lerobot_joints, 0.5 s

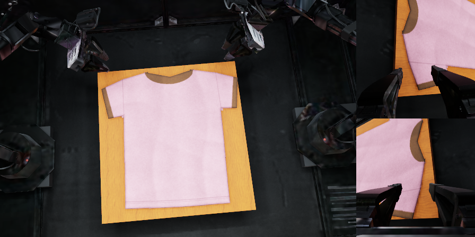R joints -62 2 25 53 68 -72, 235 -164 177, -29 69 -66, 91 -2 -42, 39. L joints 64 -1 30 -55 67 78, 228 183 180, -26 -71 -66, -91 -5 42, 40. Camera -182 2 1051, 26 -2 -97, -8 -100 0
{"right_j1.pos": -62.4, "right_j2.pos": 2.2, "right_j3.pos": 25.1, "right_j4.pos": 52.8, "right_j5.pos": 68.3, "right_j6.pos": -71.8, "right_grip.pos": 70, "left_j1.pos": 63.6, "left_j2.pos": -1.1, "left_j3.pos": 30.4, "left_j4.pos": -55.0, "left_j5.pos": 66.7, "left_j6.pos": 77.8, "left_grip.pos": 72}

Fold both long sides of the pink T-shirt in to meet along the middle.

{"right_j1.pos": -62.0, "right_j2.pos": 1.1, "right_j3.pos": 25.4, "right_j4.pos": 52.4, "right_j5.pos": 67.9, "right_j6.pos": -71.5, "right_grip.pos": 72, "left_j1.pos": 63.2, "left_j2.pos": -2.1, "left_j3.pos": 30.3, "left_j4.pos": -54.5, "left_j5.pos": 66.1, "left_j6.pos": 77.2, "left_grip.pos": 72}
